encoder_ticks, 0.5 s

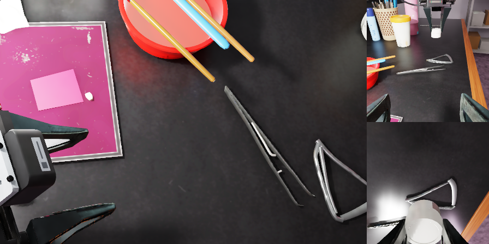R joints -20 94 71 -71 -6 56, 261 -386 102, -3 12 -99, -97 -24 0, 33. L joints -50 106 30 67 26 4, 221 -71 123, 23 -97 -12, -97 -23 -1, 65. Camera 3 3 713, 39 -25 -89, -15 -97 20
1824,3117,2859,1239,1984,2689,33,1477,3249,2395,2815,2345,2092,65

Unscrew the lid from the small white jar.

1958,3027,2825,1193,1891,2804,21,1408,3426,2577,2870,2334,2055,64
